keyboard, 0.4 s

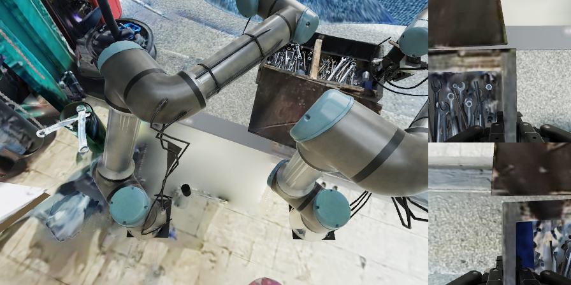R 572 663 578, 0 100 1, -94 0 33, 15. L 195 666 713, 0 100 1, -93 0 36, 15. Camera 977, 0 89 46, 100 0 0

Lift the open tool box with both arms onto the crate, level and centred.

R> d1 f6 x15 L> d1 f6 x15
